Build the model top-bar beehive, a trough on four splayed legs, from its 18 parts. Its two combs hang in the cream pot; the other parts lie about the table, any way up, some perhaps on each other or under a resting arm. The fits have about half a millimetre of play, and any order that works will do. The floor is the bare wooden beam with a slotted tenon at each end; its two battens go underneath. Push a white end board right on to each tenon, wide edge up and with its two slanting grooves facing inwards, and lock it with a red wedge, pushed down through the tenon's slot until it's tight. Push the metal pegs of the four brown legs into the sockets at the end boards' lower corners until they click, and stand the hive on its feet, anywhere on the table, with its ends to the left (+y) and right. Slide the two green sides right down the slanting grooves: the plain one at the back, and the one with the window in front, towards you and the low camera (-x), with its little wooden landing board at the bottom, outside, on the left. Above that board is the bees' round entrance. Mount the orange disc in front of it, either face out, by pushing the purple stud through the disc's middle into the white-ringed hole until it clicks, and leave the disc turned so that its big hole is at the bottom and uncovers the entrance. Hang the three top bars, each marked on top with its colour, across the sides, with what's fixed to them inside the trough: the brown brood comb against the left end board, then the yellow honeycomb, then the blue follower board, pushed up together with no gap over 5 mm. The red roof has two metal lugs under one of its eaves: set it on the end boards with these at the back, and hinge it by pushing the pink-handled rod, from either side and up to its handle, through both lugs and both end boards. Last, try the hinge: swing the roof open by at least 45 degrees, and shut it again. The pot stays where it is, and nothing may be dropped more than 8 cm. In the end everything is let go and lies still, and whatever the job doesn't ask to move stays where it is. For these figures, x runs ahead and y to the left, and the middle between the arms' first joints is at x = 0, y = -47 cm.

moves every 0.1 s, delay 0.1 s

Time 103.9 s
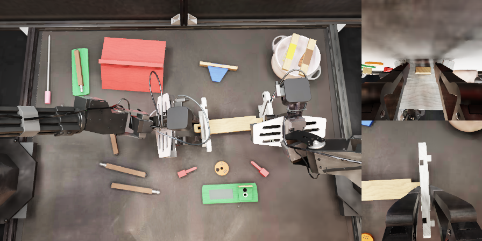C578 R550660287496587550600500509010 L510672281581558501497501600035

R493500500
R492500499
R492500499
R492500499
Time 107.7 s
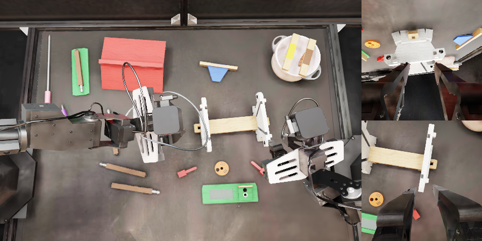C578 R550647269480582553594502533023 L497648281568570522484485598035

R506503480505487501500 L470477485498494511500
R506507480505487501511 L469479482499497511500
R505511480505487501511 L469480481498499510500
R505512480505487501507 L470481481498499510500
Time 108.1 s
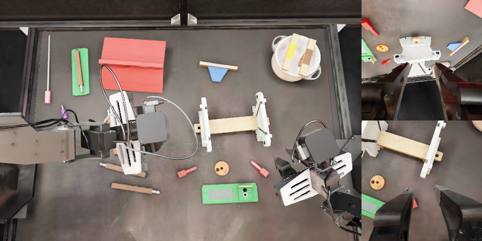C578 R552648263470579553589503546030 L487641276559577524481485597035

R505517481505487501500 L470484480497500510500
R505521482505487502500 L469485477496501510500
R505524482505486501500 L469485478495502509500
R505524483505487500500 L469487477495503509500
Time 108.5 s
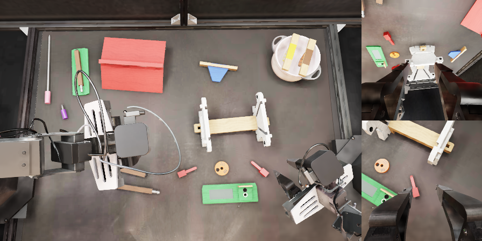C578 R554654254457575551579504561033 L475634268549585519483488598035

R505524485504489500500 L469489476495504510500
R505523487504490500500 L469491475495504510500
R504521489504492499500 L469491476494505510500
R504519491504493499500 L471491478495505508500
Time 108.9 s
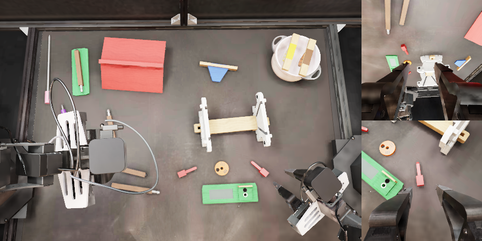C578 R555661249450572548571503570033 L464630259541591511489493599035

R504515493504494499500 L475493481496505507500
R504511497503496499500 L485497488497503505500
R503507501502498499500 L487500490498503506500
R503504503 L487500491498503506500
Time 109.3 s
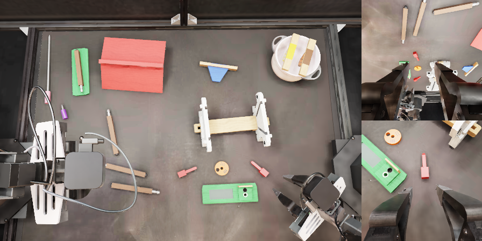C578 R555665246447571546567502574033 L457627254537593506493497600035

R503504504 L487499491498504505500
R502503503 L489500492498503504500
R503503504 L494501495499502503500
R503502503 L495502495499502504500
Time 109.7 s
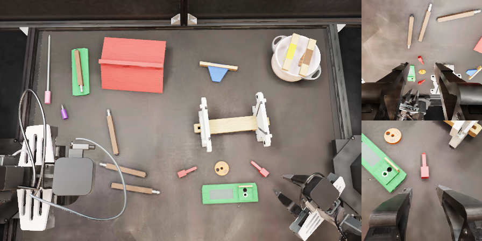C578 R556665246447571546567501574033 L453625252535594502496499600035

R501501502 L493503495500502504500
R501501502 L493502495500502504500
L493502495499502504500
L493502495499502504500
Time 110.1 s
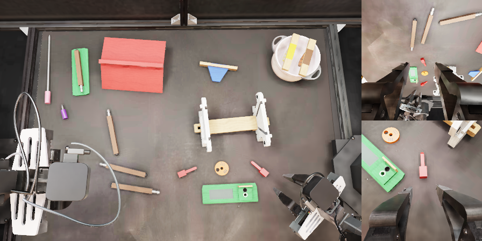C578 R556665247447571547567501574033 L451624250533594501498500600035

L496503498499501503500
L498504499
L500505500
L500505500501501503500
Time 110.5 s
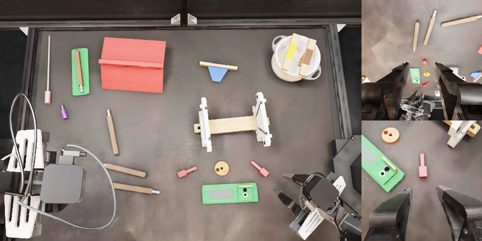C578 R556665247447571547567501574033 L450624249533595499499501600035

L500506500501501503500
L499505501501501503500
L500505500
L500504500
hold
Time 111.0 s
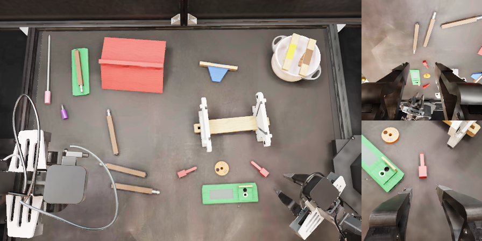C578 R556665247447571547567500574033 L450625249531595500499501600035

hold
hold
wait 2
R497505503
R494509506
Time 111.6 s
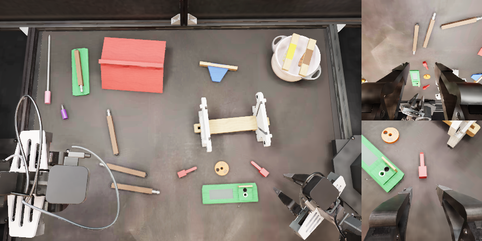C578 R556666247447571547567501574033 L450625249530595500499500600035

R491512508
R491512508
R494509505
R495508503
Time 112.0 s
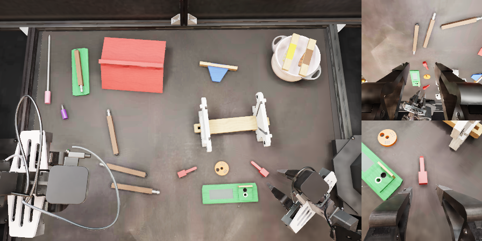C578 R553669250448571547568501574033 L450625249530595500499500600035

R495507503
R495507504
R496505503
R496505501
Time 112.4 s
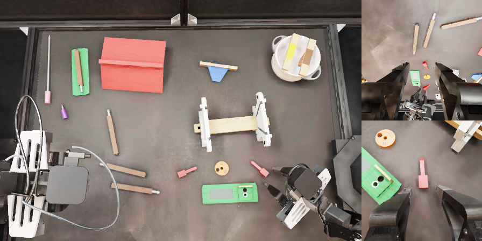C578 R552672251448571547567500574033 L450625249530595500499500600035

R497506502
R496505501
R497504501
R497502500
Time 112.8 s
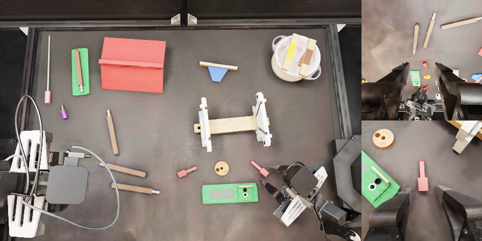C578 R551673252448571547567500574033 L450625249530595500499500600035

R498501500
hold
R499500498
R499500498
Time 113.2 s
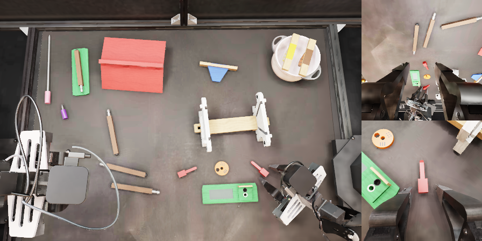C578 R551674253448571547567500574033 L450625249530595500499500600035

R499499499
R499500499
R499499499
R499499499
hold
R498500498
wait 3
R500500499500500500466
R500500500501500499466
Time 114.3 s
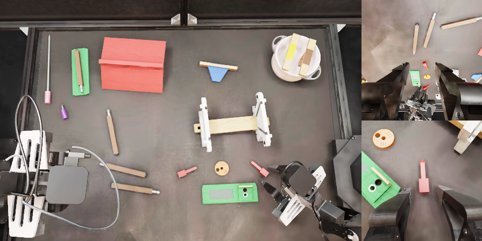C578 R550673252448571547567501574021 L450625249530595500499500600035

R500500500500500499480
R500500501500501500488
R500500500500500500488
R501500501501500500488
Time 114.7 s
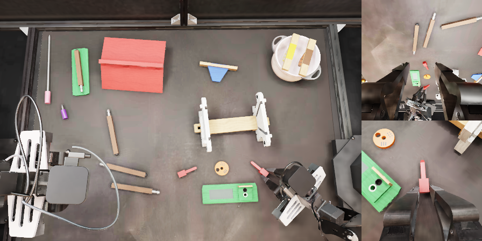C578 R550673252448571547567500574013 L450625249530595500499500600035

hold
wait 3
R500486500
R500472499
R509458492497503502490
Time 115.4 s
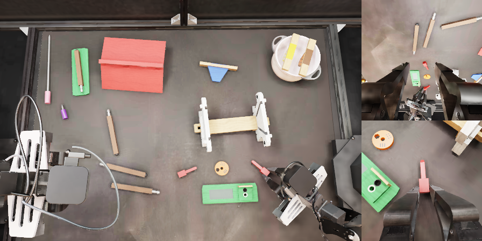C578 R551670253449571548567498574013 L450625249530595500499500600035

R519453485494506503490
R520461486489509505490
R517472493485512505490
R512482502483515505490
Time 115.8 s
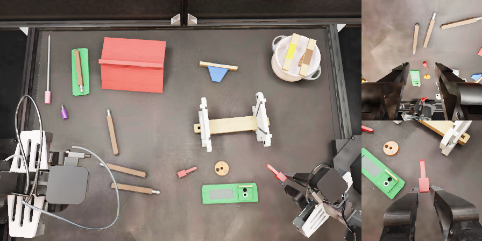C578 R557656249449574545574509567013 L450625249530595500499500600035

R508488506483515505490
R503491508484515506490
R501493510484514506490
R501495511484514506490
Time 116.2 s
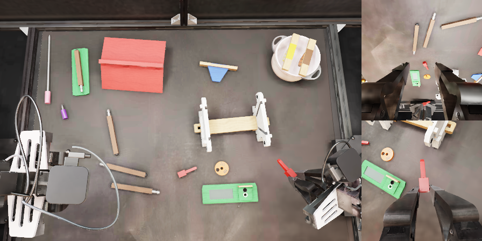C578 R559652252452579539583527549013 L450625249530595500499500600035

R501496512484514505490
R502498513485514505490
R502498513485514505490
R503498512484513505490
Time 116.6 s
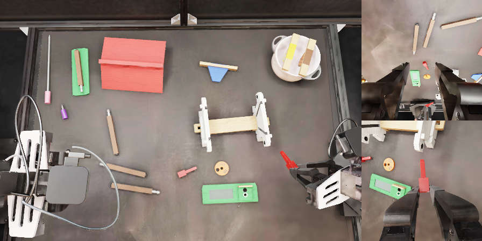C578 R559650256453583531588540526013 L450625249530595500499500600035

R502497512484513505490
R502498513484514505490
R501498512484514506490
R501498512484514506490
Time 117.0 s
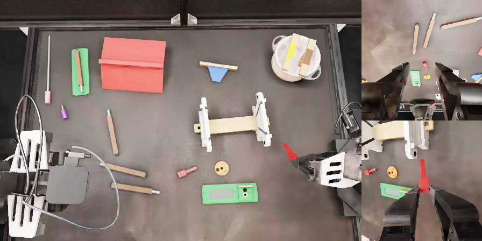C578 R560648261453585522588548502013 L450625249530595500499500600035

R501497512484514506490
R501497512484515506490
R500496513484515506490
R500495513484515506490
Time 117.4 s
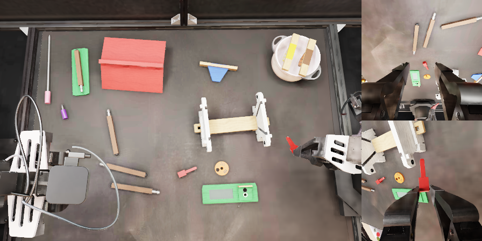C578 R561647265451586514583551477013 L450625249530595500499500600035

R499494514484516507490
R498493513484515507490
R496491514484515508490
R496492515485515508490
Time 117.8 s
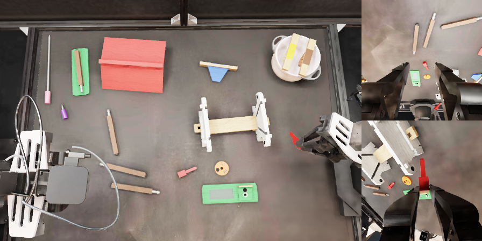C578 R563646270448585506574548453013 L450625249530595500499500600035

R497492515484516507490
R497492515484516507490
R497492516485516507490
R498492517485515507490
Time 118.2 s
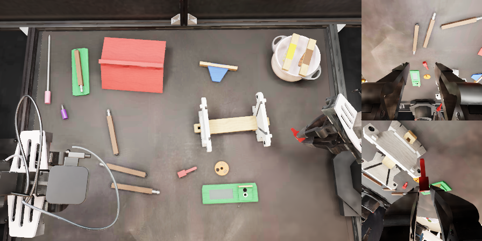C578 R563645273443582500561542433013 L450625249530595500499500600035

R498492517485515507490
R498492518485516507490
R498492517485515507490
R498492517486514506490
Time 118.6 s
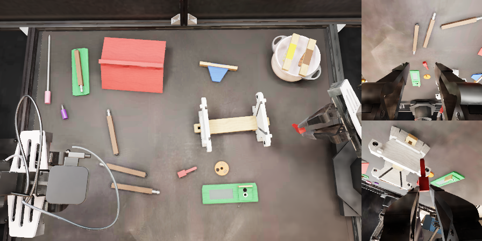C578 R563644278437577495543529414013 L450625249530595500499500600035

R498492518486515506490
R497494517485515507490
R496495518485516507490
R492500518485516507490
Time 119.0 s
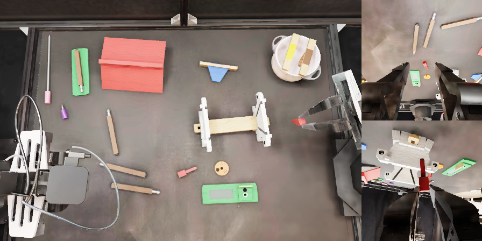C578 R563643283431572492525513404013 L450625249530595500499500600035

R488503518485516506490
R481511513490511505490
R479514509495507503490
R479515505498503502490
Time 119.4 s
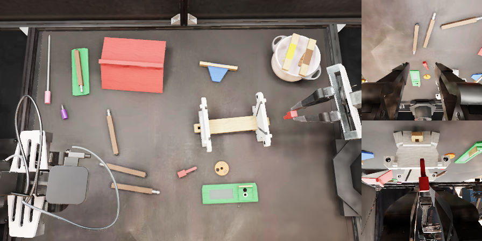C578 R559645287426567492512501401013 L450625249530595500499500600035

R486512502
R491512501
R494513501
R495512501
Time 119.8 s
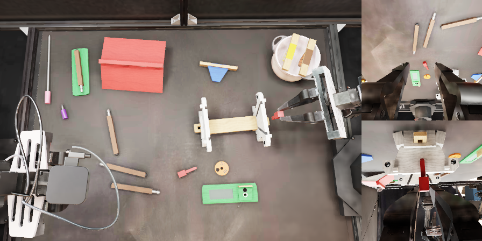C578 R554650287425566492511500401013 L450625249530595500499500600035

R496511500
R497508500
R499508500
R500509500
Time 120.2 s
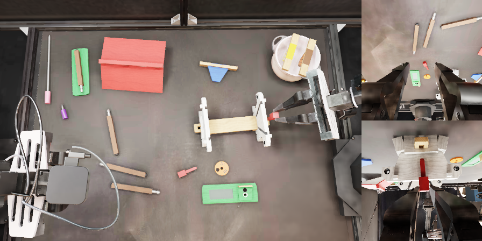C578 R553653287425566492510500401013 L450625249530595500499500600035

R500510500
R500509500
R501506500
R501503500
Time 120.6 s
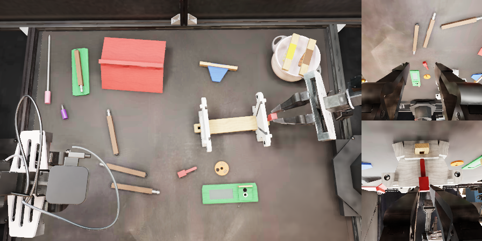C578 R553655287425566492510500401013 L450625249530595500499500600035

R501502500
R501502500
R501502500
R501502500
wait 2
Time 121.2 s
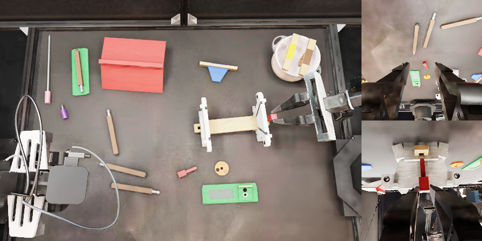C578 R553656287425566492510500401013 L450625249530595500499500600035

hold
hold
R500501500499501501490
R500501501498502501490
R501503501
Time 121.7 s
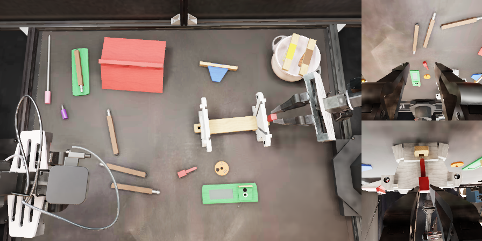C578 R553656287425566492509499400013 L450625249530595500499500600035

R500502501
R499502501
R498501500
R498501500
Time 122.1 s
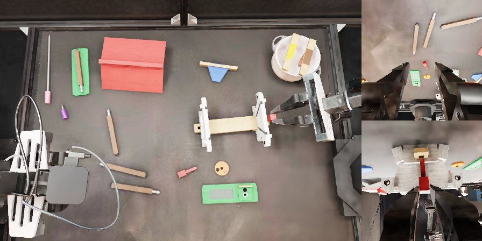C578 R553657287425566493508498400013 L450625249530595500499500600035

R497501500
R498500500
R498499500
hold
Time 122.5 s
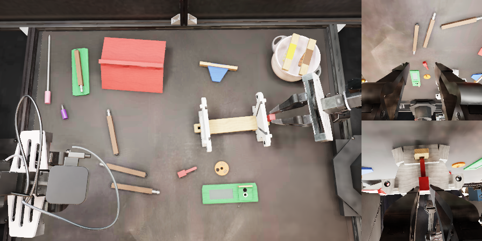C578 R553657287425566492508498400013 L450625249530595500499500600035

hold
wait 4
R499500501501500501490
hold
hold
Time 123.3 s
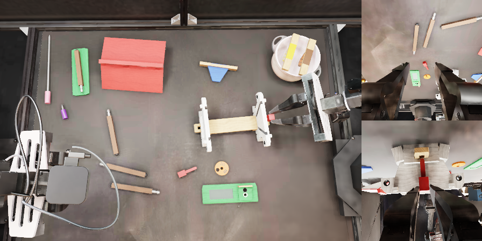C578 R552657287424565493508499400013 L450625249530595500499500600035

R500502500
R501503500
R500503500
R500503500
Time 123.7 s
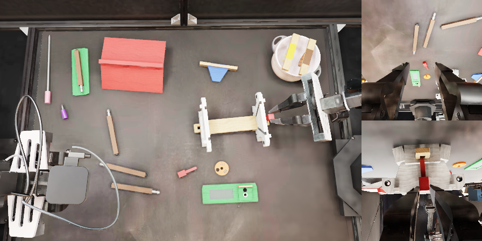C578 R552657288424565493508499400013 L450625249530595500499500600035

R501504499
R502505499
R502507498
R502509498
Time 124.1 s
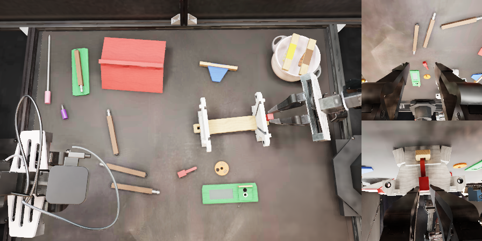C578 R552658288424565493509499400013 L450625249530595500499500600035

R501509499
R501507499
R501504499
R502502499
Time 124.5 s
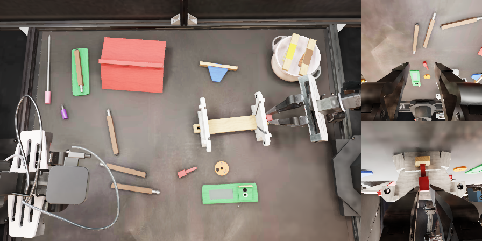C578 R552660288424565493508499400013 L450625249530595500499500600035

R502501499
R502501499
R501501499
R501501498
hold
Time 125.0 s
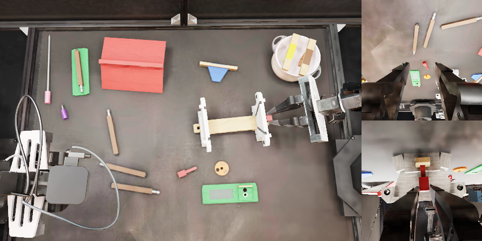C578 R552661287424565493508499400013 L450625249530595500499500600035

hold
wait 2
R500503501
R500505501
R500506500
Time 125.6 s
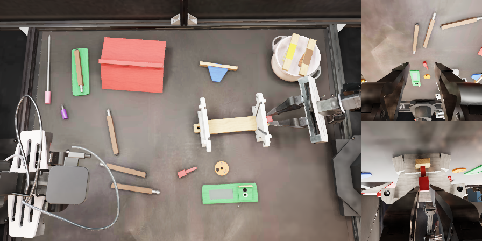C578 R552662287425565492509499400013 L450625249530595500499500600035

R500507500
R500507501
R501508500
R502509500
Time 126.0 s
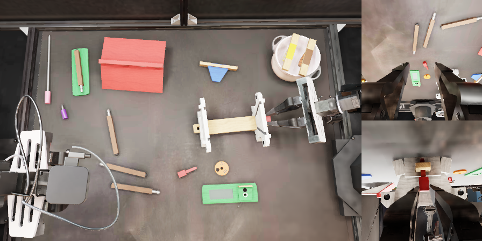C578 R551663287423564493509500400013 L450625249530595500499500600035

R500500500500500500490
R500500500
hold
hold
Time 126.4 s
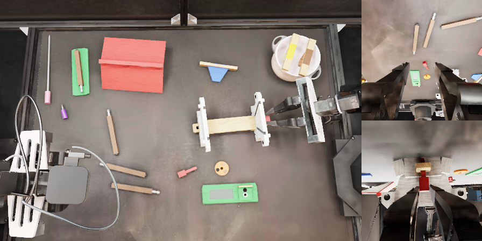C578 R551663287423563493509499400013 L450625249530595500499500600035

hold
R500501500501500500514
R500501500500500500514
R501501500500500500511
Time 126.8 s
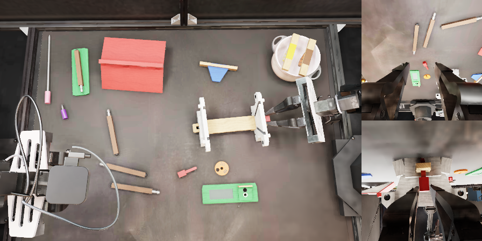C578 R552663288424564493508500400024 L450625249530595500499500600035

hold
hold
hold
hold
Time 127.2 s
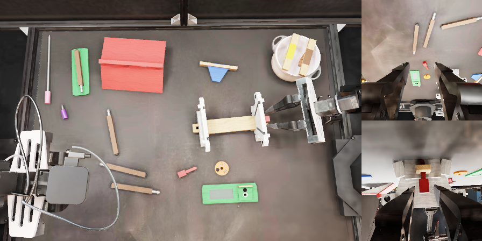C578 R551663287424564493509499400025 L450625249530595500499500600035

hold
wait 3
R510491501 L512505492497501497508
R519482502501500499500 L523511483494503494508
R518483502 L521512483495503495505
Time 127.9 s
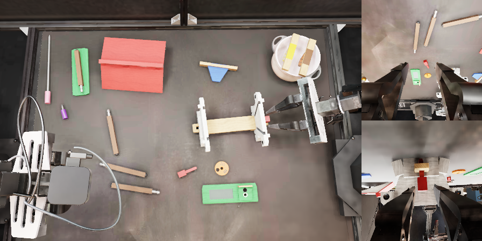C578 R554660288423564493509499400025 L454626247534594497500503600042

R507483498502498497500 L522515481494503495500
R496483492502496495500 L524518478493503494500
R490480493503495494500 L527521476492503493500
R486479495505495494500 L528521476492501492500
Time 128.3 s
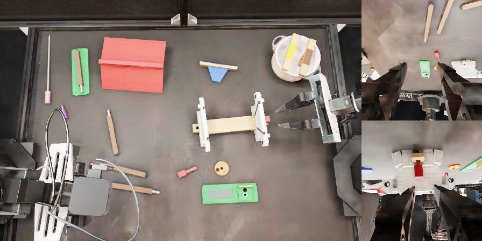C578 R555655285427568491510499401025 L463630241542590489504511599043

R484479495505495494500 L529522476492500492500
R483479495505495494500 L529522476492500491500
R482479495505495495500 L528523477493499490500
R481478496506495495500 L527524478493497490500
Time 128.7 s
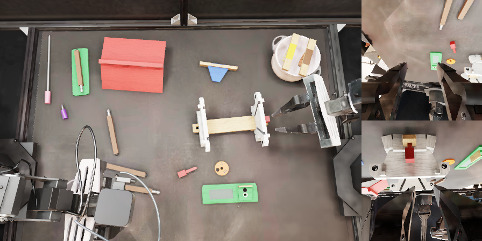C578 R550649282433573489515500401025 L474636233552583481505519598043

R481478496505495494500 L528524478492497490500
R477475494506495493525 L527528484494494489500
R474473492506494492525 L528530490495490488500
R477476493506493494515 L521525494497491490500
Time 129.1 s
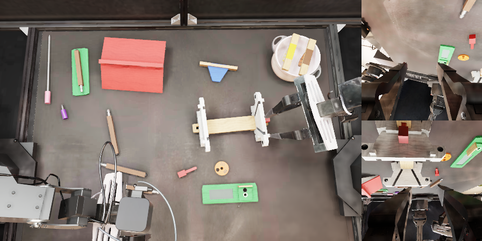C578 R544643278441580489520501402047 L485645227565573479502526596043

R474478492506492493500 L516525502500490491500
R470477490506493490500 L513527509502488491500
R470478488506492491500 L510525511503488492500
R468480487507492490500 L505524515505487494500
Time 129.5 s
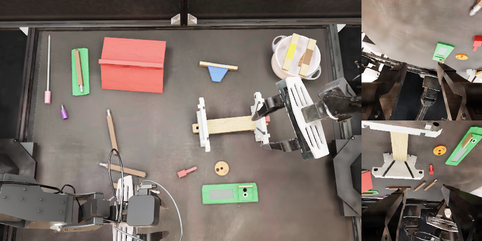C578 R536637273452587487529502404049 L492653229575565489492526596043

R465481488508493490500 L501525521507486494500
R467483487507493491500 L499523520507488495500
R465488485508492490500 L495521524509488496500
R462491485508493489500 L492520526511488497500
